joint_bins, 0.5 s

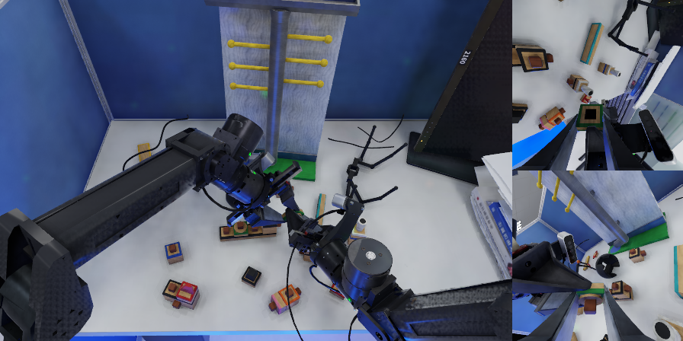R joints 31 92 24 64 4 47, 362 -89 143, 87 48 -12, 24 -63 -74, 31. L joints -38 124 110 -48 32 -56, 364 -78 149, -1 -69 -72, 19 -71 68, 31. Camera -2 2 703, 65 -3 -76, -3 -100 1

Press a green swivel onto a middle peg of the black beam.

128 128 128 126 128 128 0 135 114 128 109 129 139 167
